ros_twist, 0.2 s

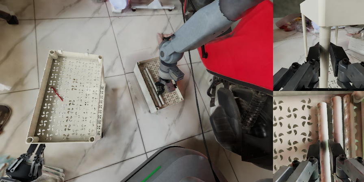R 284 -342 88, -36 7 -93, 20 98 0, 13. L 374 210 264, 65 -76 0, -76 -65 1, 14. Camera 255 19 772, 16 -34 -93, -56 -80 19

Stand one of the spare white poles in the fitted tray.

right_twist: {linear: {x: 0.003, y: 0.006, z: 0.182}, angular: {x: 0.01, y: -0.02, z: 0.01}}
right_gripper: {position: 0.000}
left_twist: {linear: {x: 0.000, y: 0.000, z: 0.000}, angular: {x: 0.00, y: 0.00, z: 0.00}}
left_gripper: {position: 0.000}
